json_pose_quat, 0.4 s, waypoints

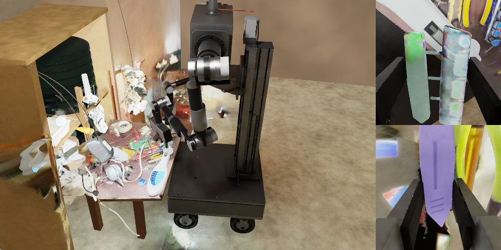R 314 -259 45, 0 0 -100, -5 -100 0, 19. L 311 21 131, -11 -17 -98, 65 -76 5, 41. Base. Camera 26 1542 1319, 8 -82 -56, -100 -10 0
{"right": {"position": [0.314, -0.259, 0.045], "rotation": [0.000, 1.000, -0.026, -0.002], "gripper": 0.019}, "left": {"position": [0.311, 0.021, 0.131], "rotation": [0.060, 0.934, 0.344, -0.083], "gripper": 0.041}, "base": [0.000, 0.000, 0.000]}

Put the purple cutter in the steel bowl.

{"right": {"rotation": [0.000, 1.000, -0.031, -0.004], "gripper": 0.033}, "left": {"gripper": 0.036}}
